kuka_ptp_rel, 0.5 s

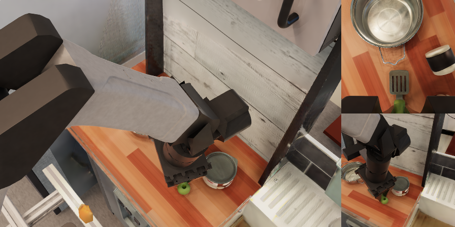R joints -10 118 68 -37 -19 -76, 352 -48 14, 12 30 -94, 92 -39 -1, 17. Camera 147 -250 676, 37 41 -83, 75 -66 0

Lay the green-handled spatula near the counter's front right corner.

PTP_REL {A1 -0.17, A2 -2.02, A3 1.05, A4 -3.19, A5 -0.06, A6 0.02}
GRIP(2.3)
